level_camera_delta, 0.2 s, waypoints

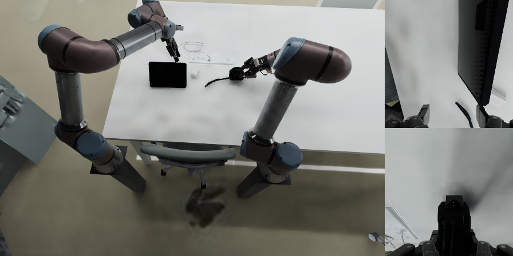R 290 1029 871, -82 57 1, -2 -1 -100, 44. L -79 905 867, 41 80 -44, 6 45 89, 68. Camera 1092, 0 90 43, 100 0 0

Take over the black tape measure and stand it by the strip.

R502514502500500500460 L425531560480503509493
